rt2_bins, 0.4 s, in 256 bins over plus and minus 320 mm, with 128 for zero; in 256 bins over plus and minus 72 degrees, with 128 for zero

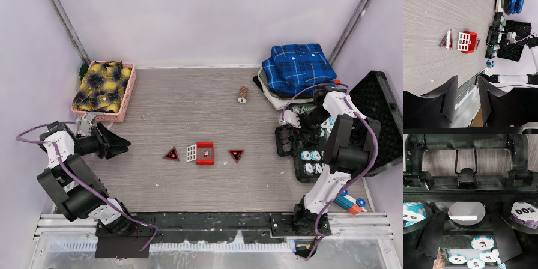R 326 -370 52, -1 26 -97, 100 -4 -2, 68. L 244 304 159, 53 -71 -46, 18 -44 88, 33. Camera -179 21 955, 50 2 -87, 0 -100 -2

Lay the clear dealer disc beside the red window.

0 128 128 128 128 128 128 126 128 128 128 128 128 128 159
